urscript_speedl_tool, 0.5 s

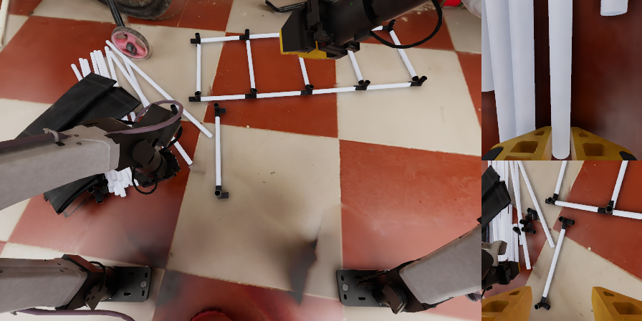R 92 277 334, -56 76 32, 82 47 32, 41. L -220 542 193, -13 98 14, 90 6 44, 11. Camera 558, -2 92 39, 100 2 0

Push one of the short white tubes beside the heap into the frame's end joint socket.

speedl(in_tool([0.000, 0.000, 0.000, 0.00, 0.00, 0.00]), a=5) # right
rq_move(144) # right
speedl(in_tool([0.000, -0.001, 0.000, 0.00, 0.00, 0.00]), a=5) # left
rq_move(255) # left
